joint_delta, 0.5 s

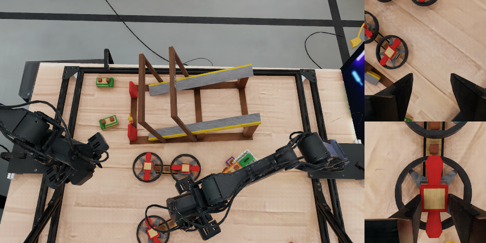R joints 22 128 103 -51 -1 -7, -181 -8 67, -12 21 -97, 88 48 0, 30. L joints -25 55 55 -69 0 29, -84 279 194, -14 -31 -94, -61 78 -17, 45. Camera -289 24 1029, 40 0 -92, 2 -100 1

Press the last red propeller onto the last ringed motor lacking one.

R501501479524505500483 L500500500500500500501
